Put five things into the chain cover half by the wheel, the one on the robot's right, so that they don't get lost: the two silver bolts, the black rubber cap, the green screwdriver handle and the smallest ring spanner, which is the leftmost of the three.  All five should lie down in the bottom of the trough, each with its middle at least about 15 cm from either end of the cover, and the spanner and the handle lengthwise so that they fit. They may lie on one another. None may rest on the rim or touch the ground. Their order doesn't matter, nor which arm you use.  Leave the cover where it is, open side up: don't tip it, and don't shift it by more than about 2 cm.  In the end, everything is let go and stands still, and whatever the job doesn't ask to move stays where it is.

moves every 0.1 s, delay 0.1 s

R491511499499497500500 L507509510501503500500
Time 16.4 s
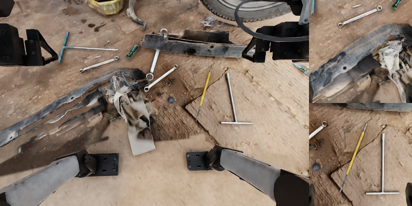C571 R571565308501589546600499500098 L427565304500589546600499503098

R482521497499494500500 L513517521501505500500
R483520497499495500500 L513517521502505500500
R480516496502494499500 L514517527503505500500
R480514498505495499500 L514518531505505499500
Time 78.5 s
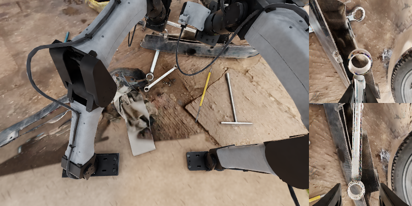C571 R542585352496573568529436571041 L510596374529577557530436571011

L500503500
L500503500
L500503500
L500503500
R498504504 L500503500
R496508508 L500503500
R494512511500500500494 L500503500
R493515512499500500494 L500503500
R493516511 L500503500
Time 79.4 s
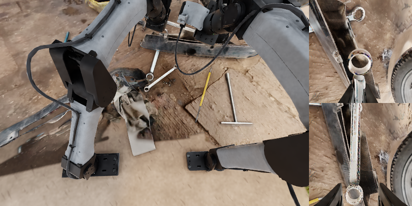C571 R541585353496572569529435570038 L510596374529577557530436571011

R496512508 L500503500
R497509507 L500503500
R497509507 L500503500
R496511508 L500503500
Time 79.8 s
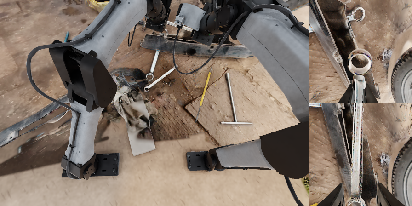C571 R540588355495573569528435571036 L510596374529577557530436571011

R496513508 L500503500
R497512507 L500503500
R499509505500502500494 L500502500
R500506503500502500494 L500503500
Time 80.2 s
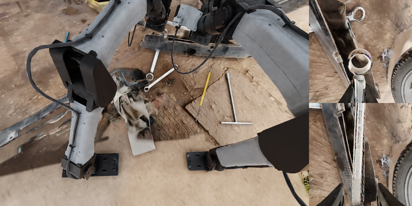C571 R539590357495573569528435571035 L510596374529577557530436571011

R500507502 L500502500
R500507501 L500502500
R500507501 L500502500
R500507501 L500502500
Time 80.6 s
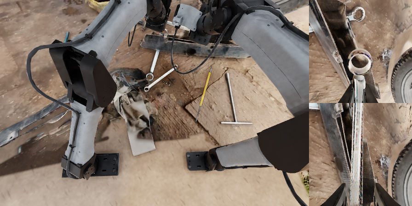C571 R539590357495572569529435570031 L510596374529577557530436571011

R501505501 L500502500
R501504501 L500502500
R501502500499500500469 L500502500
R500501500500500500469 L500502500
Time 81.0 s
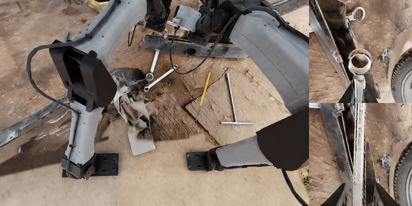C571 R539591358496573569529435570012 L510596374529577557530436571011

R500500500500500500488 L500502500
R500500500500500500488
R500500500500500500488
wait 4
L500501500500500500520
L500501500500500500520
L500501500499500500516
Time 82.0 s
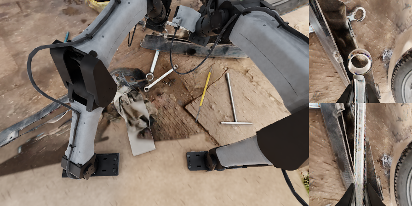C571 R539592358496573568530436570012 L510596374528577557530436571021

R500498500
R500497500
R500497500 L499504498
R500497500 L498504498
